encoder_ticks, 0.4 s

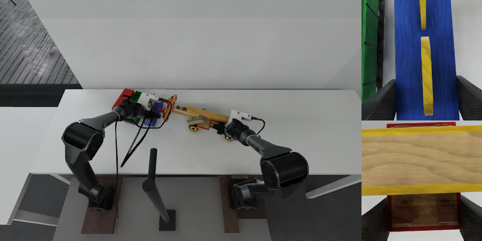R joints 17 79 -35 -34 30 60, 283 -277 81, 46 -15 -88, -30 -95 1, 63. L joints -23 103 -64 -1 27 -10, 389 125 69, 44 -17 -88, -29 -96 4, 56. Camera -175 -37 889, 54 0 -84, 0 -100 0
2241,2952,1654,1655,2389,2732,63,1781,3218,1317,2039,2355,1939,56

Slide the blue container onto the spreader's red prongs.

2241,2952,1654,1655,2389,2732,21,1780,3228,1321,2069,2338,1936,15
